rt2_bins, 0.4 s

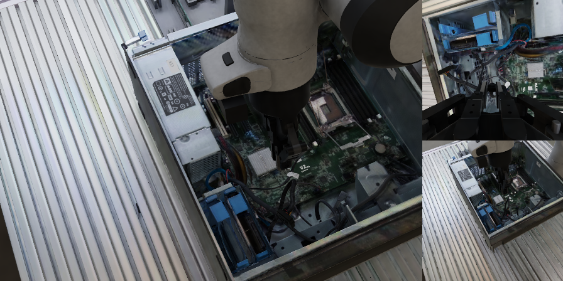R 412 -5 227, 6 30 -95, -35 -89 -30, 12. Camera 673 184 891, -26 -36 -90, -80 59 0

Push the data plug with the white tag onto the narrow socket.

0 156 144 123 97 134 145 254
